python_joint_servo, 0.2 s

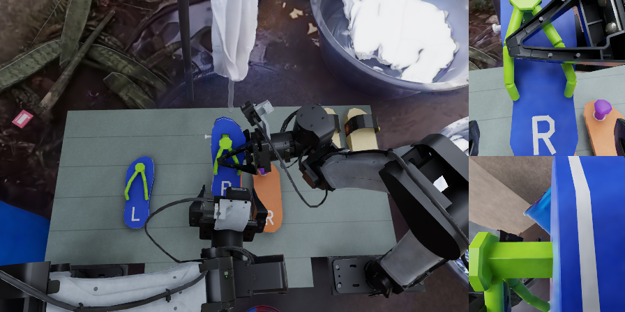R joints 33 110 40 62 -64 43, 250 5 293, -12 99 -6, 64 3 -77, 49. L joints -87 105 65 -37 -66 -71, 173 -2 280, 92 -4 -40, -8 -99 -7, 97. Camera 55 3 883, 31 -3 -95, -3 -100 2
right.servo_j([0.573, 1.913, 0.691, 1.075, -1.120, 0.746])
right.gripper.move(0.049)
left.servo_j([-1.512, 1.826, 1.130, -0.642, -1.150, -1.239])
left.gripper.move(0.097)

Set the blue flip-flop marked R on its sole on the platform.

right.servo_j([0.565, 1.872, 0.670, 1.048, -1.095, 0.810])
right.gripper.move(0.008)
left.servo_j([-1.514, 1.830, 1.137, -0.654, -1.146, -1.244])
left.gripper.move(0.098)
